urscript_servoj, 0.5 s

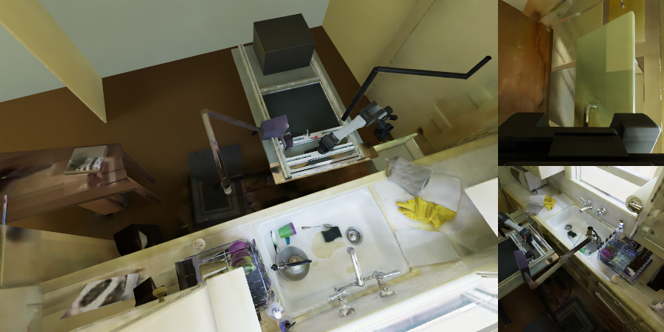R joints 105 172 128 -27 48 -5, -5 531 -152, 67 39 -63, 68 3 74, 34. Camera 452 -618 1313, -36 12 -93, 31 95 0
servoj([1.8277, 3.0104, 2.2377, -0.4776, 0.8438, -0.0936])
rq_move(136)

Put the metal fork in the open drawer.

servoj([1.8225, 2.6943, 1.9391, -0.5101, 0.7154, -0.0246])
rq_move(139)
